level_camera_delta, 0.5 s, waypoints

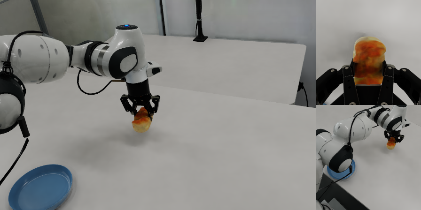R -133 654 903, -1 100 0, 97 1 -23, 51. Camera 731, -7 55 83, 99 12 0

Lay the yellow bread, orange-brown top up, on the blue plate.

R352496387500500499499
